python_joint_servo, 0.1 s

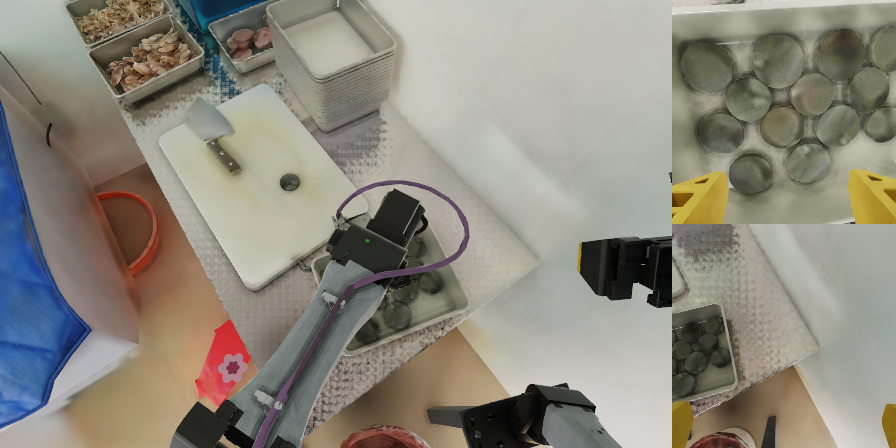R joints -21 58 98 -90 -5 -11, 176 -279 357, 63 -14 -76, -15 -99 5, 93. L joints -43 99 81 -57 -2 -48, 276 -20 122, 20 -14 -97, 8 -98 16, 57. Camera 93 85 750, 43 -10 -90, -22 -97 0
right.servo_j([-0.361, 1.015, 1.706, -1.565, -0.093, -0.192])
right.gripper.move(0.093)
left.servo_j([-0.750, 1.731, 1.407, -0.995, -0.036, -0.840])
left.gripper.move(0.057)

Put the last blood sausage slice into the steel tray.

left.servo_j([-0.605, 1.939, 1.662, -0.960, -0.028, -0.558])
left.gripper.move(0.058)
